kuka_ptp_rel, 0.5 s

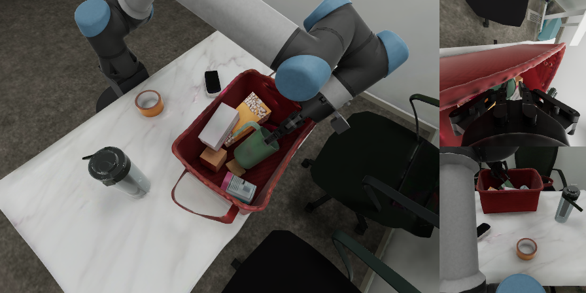R joints -174 -41 54 -76 -127 19, 698 61 141, -30 -64 -71, 5 -75 66, 26. Camera 770 -222 603, -31 33 -89, 74 67 -1

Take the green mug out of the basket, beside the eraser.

PTP_REL {A1 -0.31, A2 -0.28, A3 1.23, A4 -1.16, A5 -0.14, A6 -0.35}
